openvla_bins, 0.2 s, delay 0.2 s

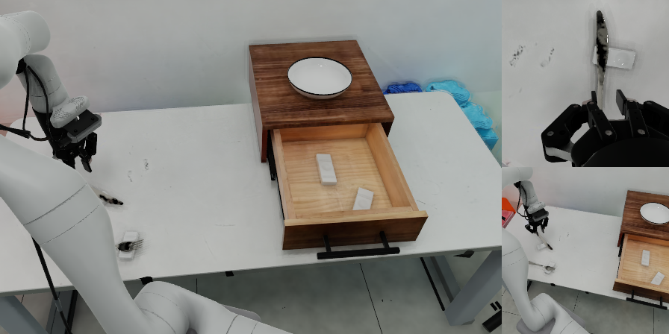R -419 13 1052, -1 67 74, -55 62 -56, 34. Camera 858, 0 -68 -73

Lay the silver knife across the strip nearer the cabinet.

127 135 136 127 128 128 102
